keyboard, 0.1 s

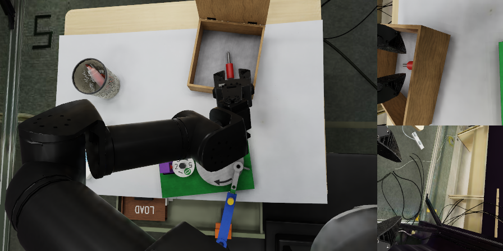R 560 670 323, -20 57 80, 97 0 24, 92. L -20 808 227, -4 80 59, -100 0 -7, 35. Camera 865, -17 98 10, 99 17 0

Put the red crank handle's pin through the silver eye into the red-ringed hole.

L> f2 w1 x1
